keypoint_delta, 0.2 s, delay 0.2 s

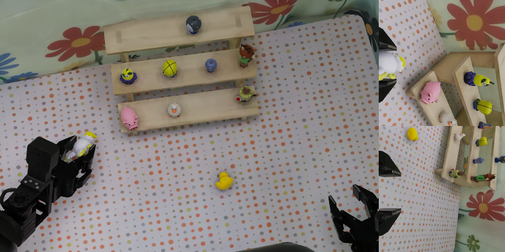R 292 1037 126, -33 58 75, 91 0 40, 44. L -222 1115 239, 38 59 72, 90 -6 -43, 38. Camera 1196, 0 97 25, 100 0 0

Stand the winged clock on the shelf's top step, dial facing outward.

R500500500496500498504500502 L509444542479573381520574398
